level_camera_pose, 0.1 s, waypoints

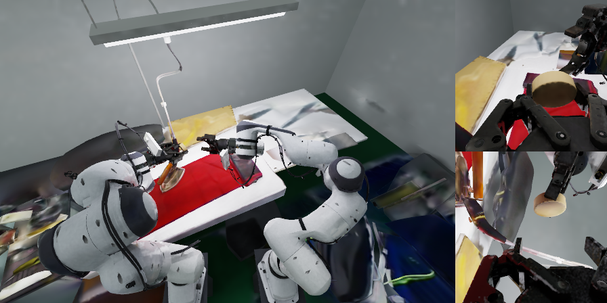R -176 739 649, -98 9 19, -11 -99 -9, 88. L -259 746 623, 74 30 61, 63 1 -77, 60. Camera 1089, -2 78 63, 100 3 0
R456685412402509519489401491088 L435687406574530561563501423060

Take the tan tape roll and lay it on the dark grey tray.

R479683411402508519490401492088 L414686395569542559562508422020
